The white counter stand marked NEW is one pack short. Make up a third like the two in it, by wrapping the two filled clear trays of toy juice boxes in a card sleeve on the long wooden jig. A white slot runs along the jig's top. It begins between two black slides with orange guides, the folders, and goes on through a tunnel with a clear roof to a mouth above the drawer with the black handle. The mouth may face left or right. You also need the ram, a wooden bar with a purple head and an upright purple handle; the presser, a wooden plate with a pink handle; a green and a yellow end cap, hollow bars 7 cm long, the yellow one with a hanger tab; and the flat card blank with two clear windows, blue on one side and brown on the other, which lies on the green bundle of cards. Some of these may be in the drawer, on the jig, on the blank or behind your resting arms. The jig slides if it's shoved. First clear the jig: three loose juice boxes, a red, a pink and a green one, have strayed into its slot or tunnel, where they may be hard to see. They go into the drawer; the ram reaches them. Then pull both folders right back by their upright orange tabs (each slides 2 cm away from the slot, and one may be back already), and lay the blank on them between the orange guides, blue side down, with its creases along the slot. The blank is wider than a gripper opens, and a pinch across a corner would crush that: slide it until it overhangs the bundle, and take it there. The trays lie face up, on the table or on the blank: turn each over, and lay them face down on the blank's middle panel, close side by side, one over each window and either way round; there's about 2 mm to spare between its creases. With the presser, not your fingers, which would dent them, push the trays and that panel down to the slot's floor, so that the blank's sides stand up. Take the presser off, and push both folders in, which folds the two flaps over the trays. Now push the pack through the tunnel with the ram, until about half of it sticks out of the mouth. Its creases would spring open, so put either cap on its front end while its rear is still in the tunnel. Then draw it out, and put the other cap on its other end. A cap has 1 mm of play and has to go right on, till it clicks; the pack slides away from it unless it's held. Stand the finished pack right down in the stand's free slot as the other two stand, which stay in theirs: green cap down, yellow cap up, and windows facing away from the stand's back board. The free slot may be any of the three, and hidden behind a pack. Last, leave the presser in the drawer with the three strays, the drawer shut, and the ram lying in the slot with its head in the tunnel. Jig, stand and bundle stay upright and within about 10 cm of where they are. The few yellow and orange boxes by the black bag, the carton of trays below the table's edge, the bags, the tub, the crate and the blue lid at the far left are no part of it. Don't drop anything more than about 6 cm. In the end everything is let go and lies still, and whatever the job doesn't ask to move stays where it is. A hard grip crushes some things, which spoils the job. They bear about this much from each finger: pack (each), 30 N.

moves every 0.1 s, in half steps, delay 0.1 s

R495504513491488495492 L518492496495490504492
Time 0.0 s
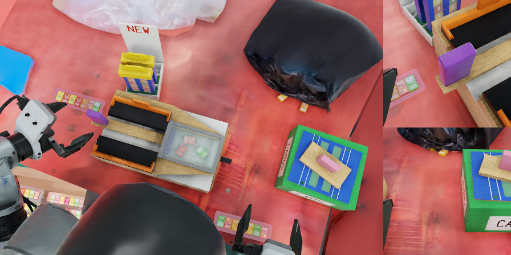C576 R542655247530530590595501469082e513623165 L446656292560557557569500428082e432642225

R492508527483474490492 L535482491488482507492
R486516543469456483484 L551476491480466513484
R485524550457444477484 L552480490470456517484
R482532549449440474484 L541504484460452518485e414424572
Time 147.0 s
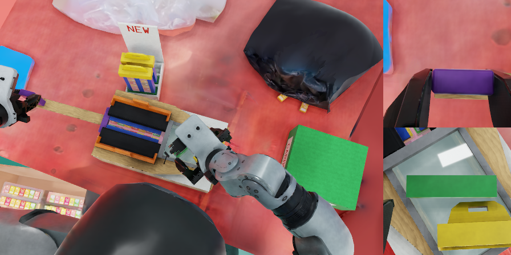C576 R504662280462582542575500566081e553623236 L414667310514577563596504474034e413599248

L514504496496504500490
L514504496496504500490
L516504497497504499490
L516504497497506497490
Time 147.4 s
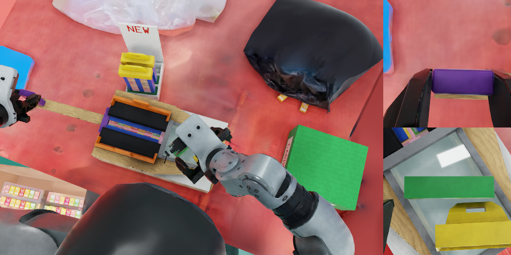C576 R504662281462582543575500566081e553623237 L414667310513577563596504474034e413599248

L515504495497506497490
L514504496497506497490
L513504499
L510504498
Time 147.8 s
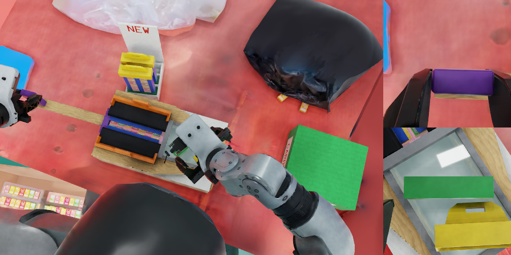C576 R504662281462582543575500566081e553623237 L415667310514577562596504473034e413599248

L508504494
L508504494
L509504496
L510504498
L509504496
L507504495
L507504495
L507504497
L507504497
L507504495
R494510502 L507504495
R492520506 L507504495
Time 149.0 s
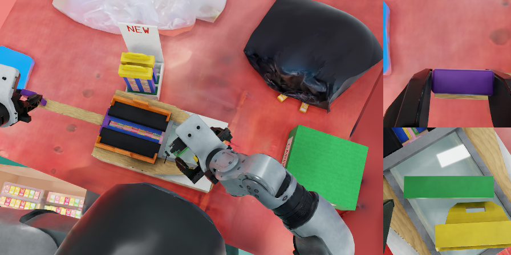C576 R504662280462582543575500566081e552623237 L415667310514577562596504473034e413599248

R489530509 L507504495
R490534507 L507504495
R490532507 L507504495
R492526506501500497500 L507504495
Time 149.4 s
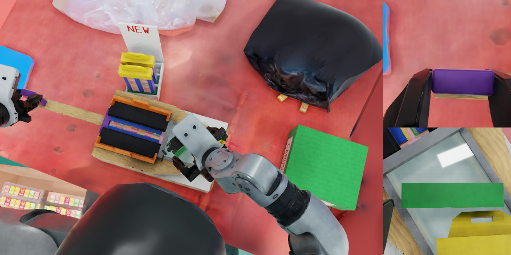C576 R502667282462582543575500566081e551624237 L415667310515577562596504472034e413599248

R493518503 L503502497
R494516502 L496500500
R494516502 L496500500
R493516503 L496500500
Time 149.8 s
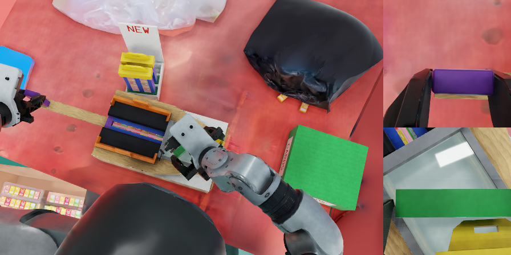C576 R501670283464582543575499566081e549625238 L417667310517577561596502471034e413599249

R492516501 L496500500
R492516501 L496500500
R496512500 L496500500
R497506499 L496500500
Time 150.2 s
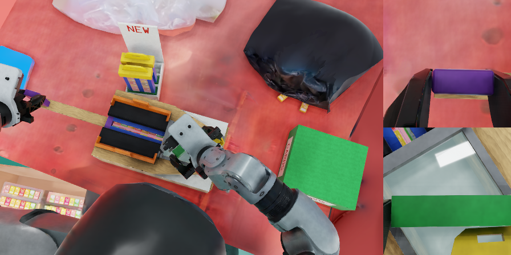C576 R501672284464583543575499566081e549626238 L417667310517577561596502471034e413599249

R497504497499500503492 L496500500
R497502497499500503492 L496500500
R499502498500500500484
R499502498500500500484
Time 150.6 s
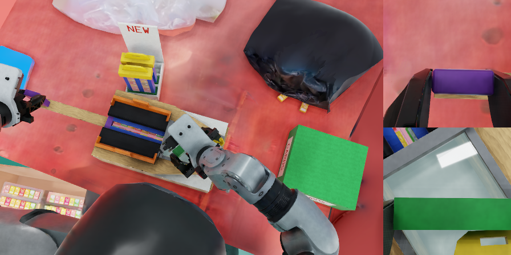C576 R500672284463582543575500566074e548626238 L417667310517577561596502471034e413599249

R499502498500500500484
R499502498500500500492
R499502498500500500492
R499502498500500500492
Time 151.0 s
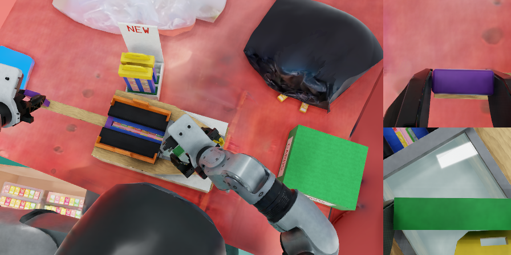C576 R500672284463582543575500566074e548626238 L417667310517577561596502471034e413599249

hold
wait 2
R499480498 L504500498
R499458498 L509500496
R519440494498490501490 L515500494
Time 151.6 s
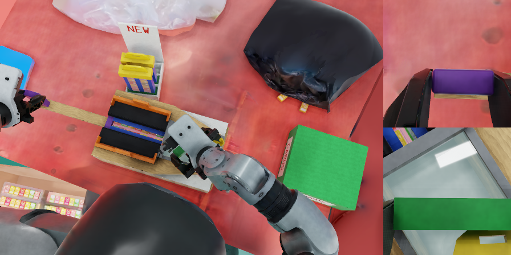C576 R501671283464583543575499566074e550625237 L417667309516577561596502471034e413599248

R537430490502480504490 L521500493497500499490
R537446490501482502490 L522502495
R535464485502474504490 L524502496
R550476485504470505490 L526502495498504496490
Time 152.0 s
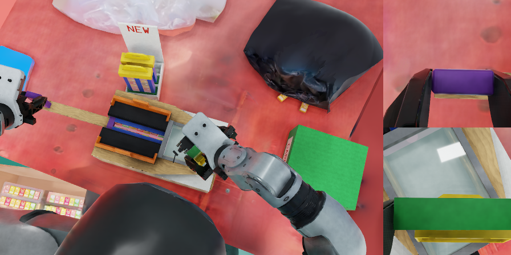C576 R507663281460584538569500572074e556618236 L418667309515577562596503473034e413598248

R562482488507470501490 L528500494498504496490
R555488485506464504490 L535500491
R558492483505462502490 L547500488
R562496486504468500490 L549500487498504496490
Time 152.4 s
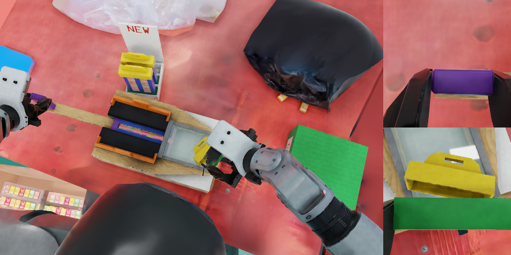C576 R519662277452583530556502583074e563612228 L421668308515578561596503473034e412598247

R562506486504470500490 L552500488498504496490
R565516485505470502490 L554498488
R566516487504474500490 L552498488
R555530491504478500490 L552498488
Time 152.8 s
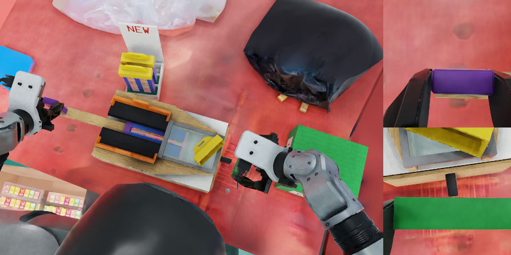C576 R530664273447582522541502591074e566610222 L428668305515578560596503472034e412598247

R548548494504482500490 L554498488e498512496
R540550496504486498490 L552498488e498512496
R527546501504492498490 L556500484498504496490
R517548504 L560500483
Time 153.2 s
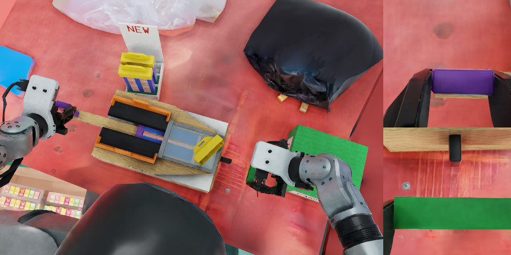C576 R536673271444581517531502595074e565614221 L435668303515578560596503472034e412599246

R511532504 L567500479
R511510506 L569500479
R509496507 L567500479
R505494507 L566502476
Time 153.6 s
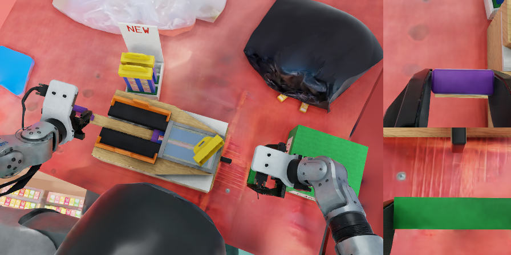C576 R537679270444581516530501596074e564617222 L445667301515578561596503471034e413600249

R505494507 L565502474e508514529
R505494507 L559502476e510516528
R504494505 L543502479
R504494505 L532504479
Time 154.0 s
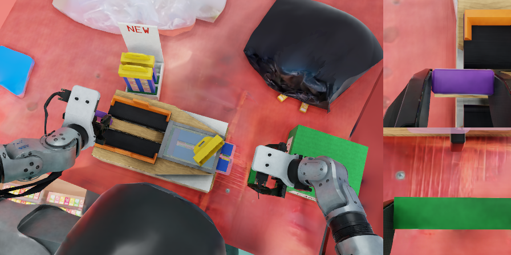C576 R538679270444581516530501595074e564617222 L455667298516578561596503471034e414603255

R502496504 L531504480
R501496502 L531502482
R501498502 L525502483
L520504485
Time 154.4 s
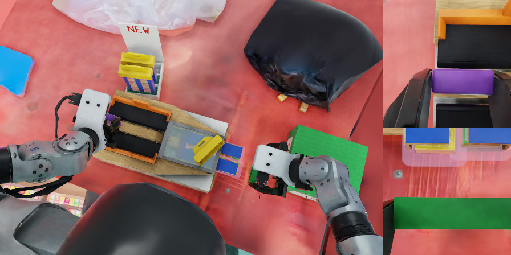C576 R538678271445582517530500595074e564617222 L460667297516578561596502472034e416606257

L519502488
L517502488
L517500488
L518500490
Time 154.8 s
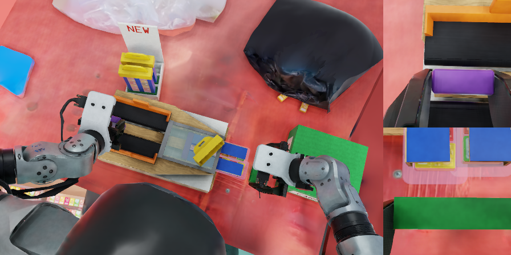C576 R538678271445582517530500595074e564617222 L462668296516578560596502472034e416608257

L518498492
L514498492
L508498494
L507498495
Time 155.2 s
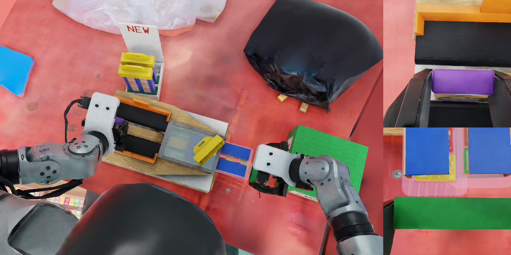C576 R538678271445581517530500595074e564617222 L464668295516578560596502473034e416610257

L507498495
L507498495
L507498495
L507500495
L506500498
hold
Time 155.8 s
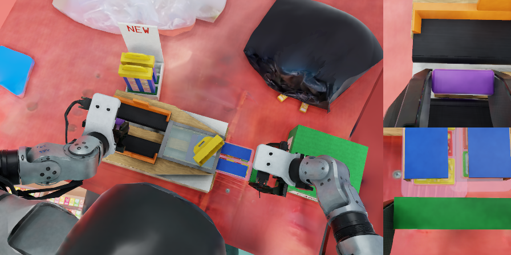C576 R538678271445581517530500595074e564617222 L464668295516578560596502472034e416611257

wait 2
R494500501
R490500502502500499490
R486500504
R484502503
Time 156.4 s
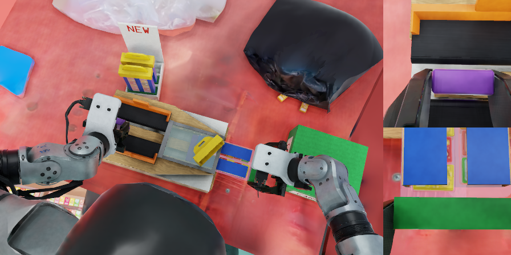C576 R537678271444581518530500595074e564617222 L464668295517578560596502471034e416611258

R486502502
R484502503
R484502503
R480502504
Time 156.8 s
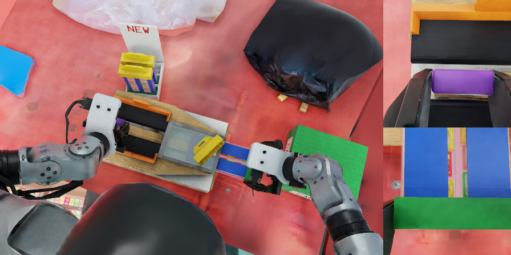C576 R535678272445581518530500595074e563617223 L464668295517578560596502471034e416611258

R481502502
R480502504
R478500505
R479498502
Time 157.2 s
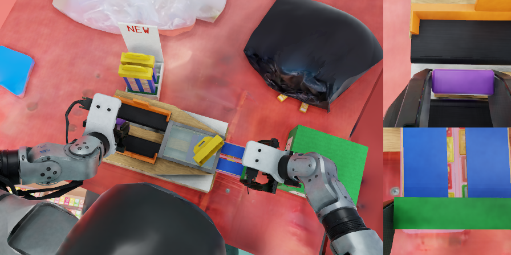C576 R533678273446582518531500595074e563617224 L464668295517578560596502471034e416611258

R482498504
R487500501
R487500501
R487498501
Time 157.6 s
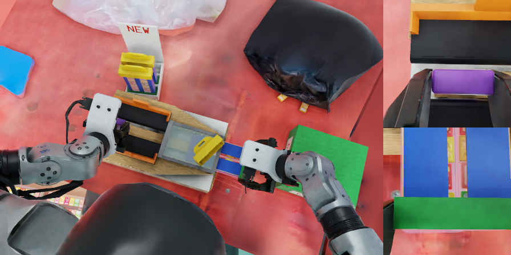C576 R532678273446582518531500595074e563617224 L464668295517578560596502471034e416611258

R487498501
R487498501
R490498502
R490498502
R490500502
R490498502
R494498501
R494498501
R492498501
R492498501
R492498501
R492498501
R494500501
R494498501
R494498501
R492498501 L500500500499500498524
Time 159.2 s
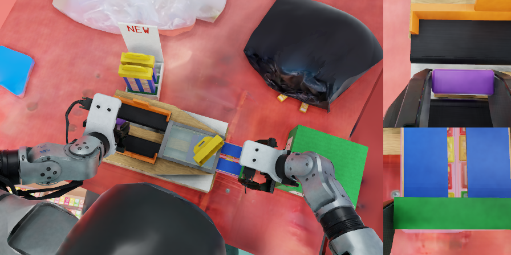C576 R532678273446583518531500595074e563617224 L464668295517578560596502471034e416611258

R492498501 L500500500499500498524
R494500501 L499494507503496497515
L498492510506496498500
R504502498 L498494510
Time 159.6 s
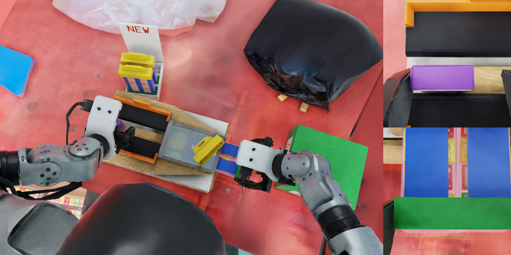C576 R530678273444581518530499595074e563617225 L464668293518579559596500470057e416611257

R506502498 L499496507
R506502498 L498496505
R517502495 L497470503
R527502493 L497444503
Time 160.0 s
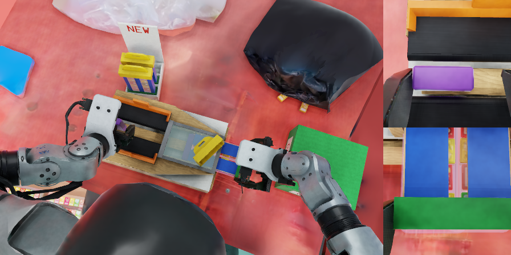C576 R530678273444581518529499596074e563617224 L464667294517578560596501471057e416609257

R545502487 L523436503511524486524
R558502483 L554434514523548468524
R565500483 L566438526540566461513
R566500482 L563452520541572465500
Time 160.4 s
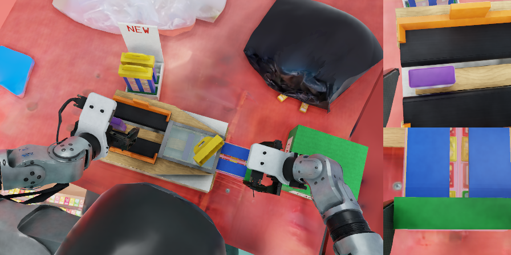C576 R537678271444581518529499596074e564617222 L470657294541569560586492450080e414603253

R568502481 L556470508537572469500
R568502481 L551478502532570469500
R562488482 L549484498530570469500
R556474484 L546488495528570468500
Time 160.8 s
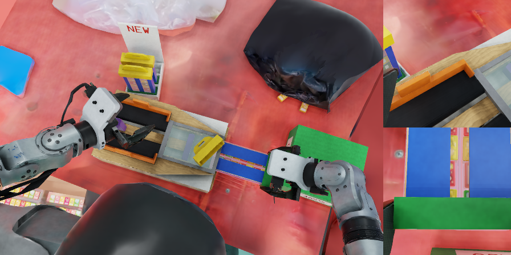C576 R547677268444581517528499596074e564616220 L481650296578543546553493416080e414608251

R542458486 L547504484521572478500e519570524
R528446494 L548520475515576485500e530578533
R519448498 L549540463507580501500
R513458499 L549556457503580516500
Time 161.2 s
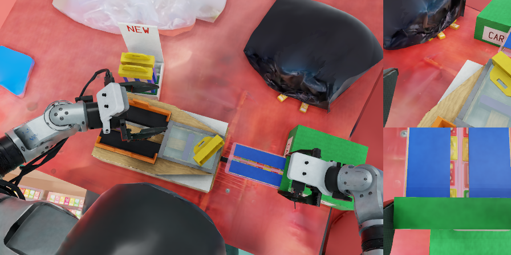C576 R553671266445581517529499596074e566613218 L491648295596526514514502401080e418618256

R508476499 L548564451500580524500
R507488501 L549566452499580527500
R507494501 L549564452501580528500
R509496500 L548564455501580528500
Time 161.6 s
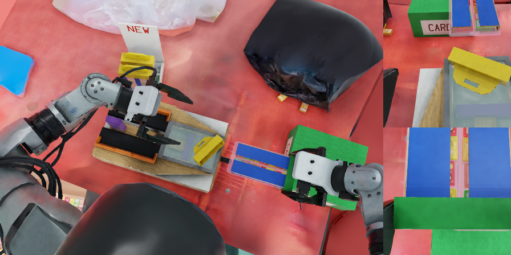C576 R553667266444581517529500596074e567610217 L504655287585536463458506410080e433628270

R510496502 L536556463502566525500
R510496502 L525546472502554521500
R507496501 L509528485501530513500
R504498500 L504512494501512506500
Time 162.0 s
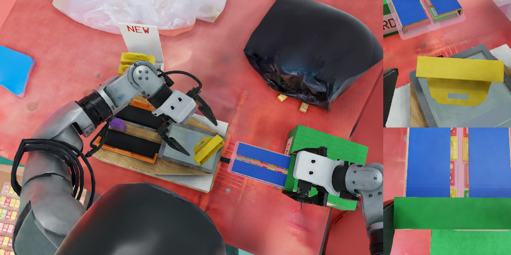C576 R553667266444581517529499596074e567610217 L510662282565545438430502428080e447632277

hold
L504496498
L504496500
L504496500
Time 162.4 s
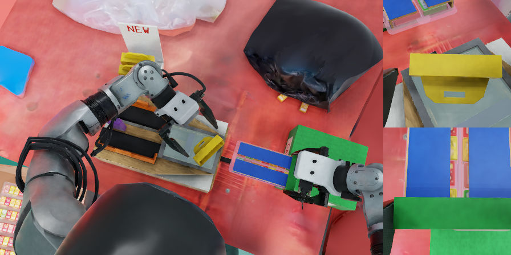C576 R554667266445581518530499595074e567610217 L509664281562547436428500430080e449632277

L504494500
L503496501
L502496499
L503496501
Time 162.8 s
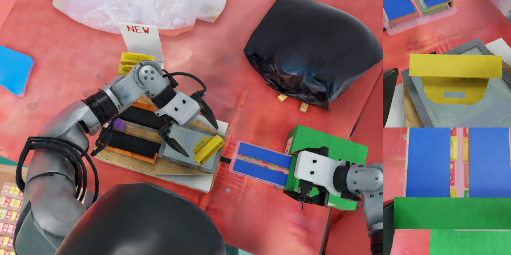C576 R554667266445581518530499595074e567610217 L509664281561547436428500431080e449632277

hold
hold
hold
hold
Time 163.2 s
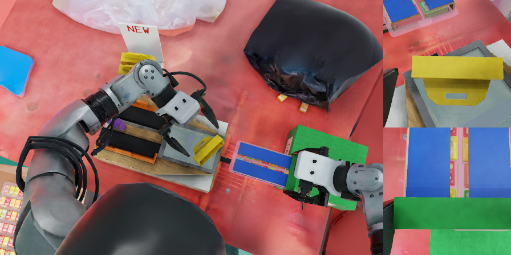C576 R554667266445581518530499595074e567610217 L510663282562546436428500430080e449632277

L504508494
L509514490498502501500
L513522485
L511526486
L510524487
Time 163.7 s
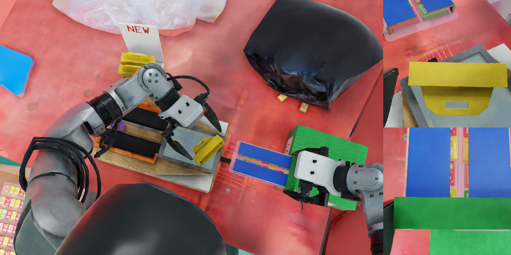C576 R554667266445581518530499595074e567610217 L512665280562545435428500431080e451633277

L506522489502502504500
L505520491e507494506
L503518492e505492507
L503512492
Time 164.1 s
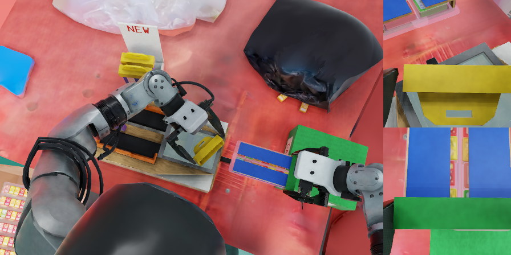C576 R554667266445581518530499595074e567610217 L513668278560546435427500432080e452634277

L503510492
L504508494
L506508493
L502508495
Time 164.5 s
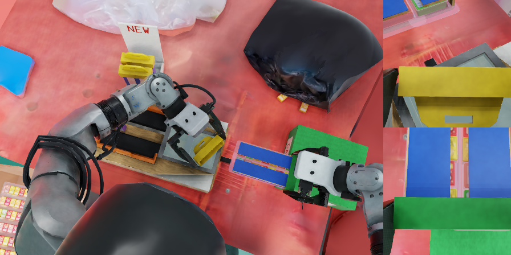C576 R554667266445581518530499595074e567610217 L514670277560546435427499432080e453633277

L500508496
L499506498
L499506498501500502492
L497506499501500502492
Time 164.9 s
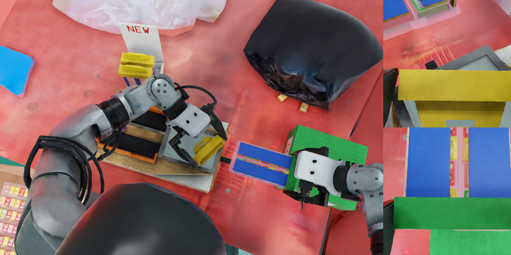C576 R554667266445581518530499595074e567610217 L515670277561546435427499431077e453633277

L497504499501500502484
L498504496500502500484
L498504496500502500492
L497504499498500501492
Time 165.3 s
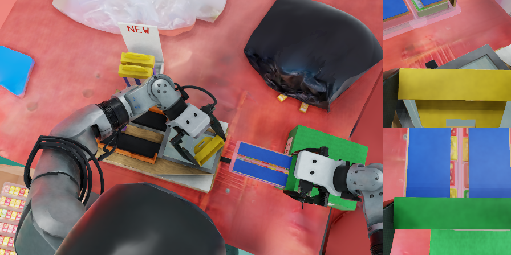C576 R554667266445581518530499595074e567610217 L515670277561546435427500432074e453633277

L498504501499500503492
hold
hold
hold
